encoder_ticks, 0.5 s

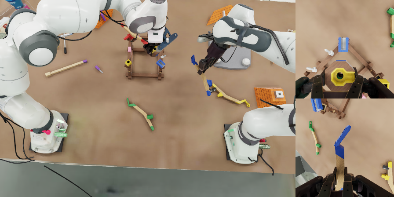R joints 11 -17 15 -146 33 112 -29, 269 -267 221, -38 30 -87, 52 -71 -48, 17. L joints -35 26 -23 -95 11 119 72, 383 -23 216, -2 -2 -100, -73 68 1, 57. Camera -262 -6 1205, 35 0 -94, 5 -100 2
2178,1855,2221,385,2423,3318,1715,17,1645,2343,1786,970,2169,3402,2868,57

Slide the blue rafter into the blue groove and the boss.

2213,1904,2123,434,2574,3138,1386,0,1646,2341,1786,964,2169,3408,2870,17
